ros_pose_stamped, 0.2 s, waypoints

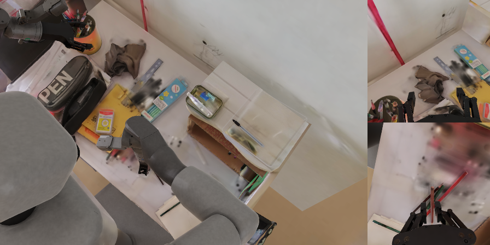R 257 46 54, 0 0 -100, 83 56 0, 15. L 362 431 238, 74 -32 -59, -40 -92 -1, 72. Camera 123 -260 1218, 25 27 -93, 73 -68 0
right_pose: {position: {x: 0.2569, y: 0.0459, z: 0.0545}, orientation: {x: 0.468, y: 0.884, z: -0.001, w: 0.001}}
right_gripper: {position: 0.0151}
left_pose: {position: {x: 0.3618, y: 0.4306, z: 0.2381}, orientation: {x: 0.873, y: -0.185, z: 0.443, w: 0.087}}
left_gripper: {position: 0.0724}

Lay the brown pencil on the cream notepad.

right_pose: {position: {x: 0.2605, y: 0.0503, z: 0.0556}, orientation: {x: 0.500, y: 0.866, z: 0.003, w: -0.002}}
right_gripper: {position: 0.0150}
